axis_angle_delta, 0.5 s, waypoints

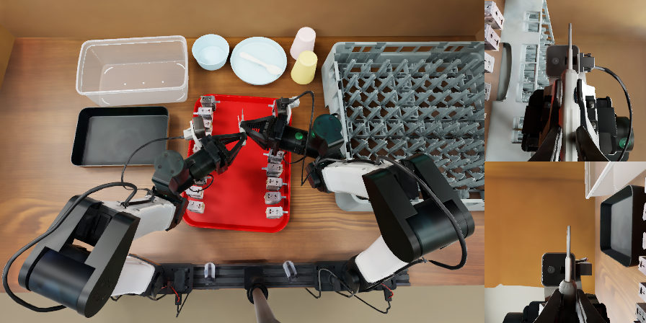R 343 15 186, 32 95 -3, -3 -2 -100, 10. L 313 26 187, 57 -82 -2, 3 0 100, 10. Camera 60 28 787, 31 -1 -95, -2 -100 0

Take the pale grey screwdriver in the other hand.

right position: 0.1 -0.1 0.2; rotation: 0.36 0.58 -0.74 0.3; gripper: 3.5
left position: 0.1 0.0 0.2; rotation: 0.02 -0.99 -0.12 0.5; gripper: 0.0
